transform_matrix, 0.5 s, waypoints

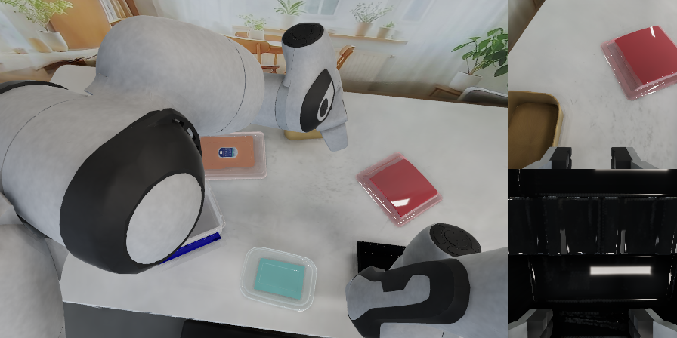R 264 -272 35, -22 -1 -98, 4 -100 1, 54. L 638 -109 151, 12 -35 -93, -95 -32 0, 27. Camera 137 2 768, 49 7 -87, 16 -99 1
right matrix: 0.975 0.041 -0.218 0.264 0.039 -0.999 -0.014 -0.272 -0.219 0.006 -0.976 0.035; gripper: 0.054
left matrix: 0.293 -0.949 0.120 0.638 -0.880 -0.316 -0.353 -0.109 0.373 -0.002 -0.928 0.151; gripper: 0.027

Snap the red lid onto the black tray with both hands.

right matrix: 0.979 -0.010 -0.204 0.276 -0.010 -1.000 0.002 -0.272 -0.204 0.000 -0.979 0.052
left matrix: 0.293 -0.949 0.120 0.638 -0.880 -0.317 -0.353 -0.108 0.373 -0.002 -0.928 0.151
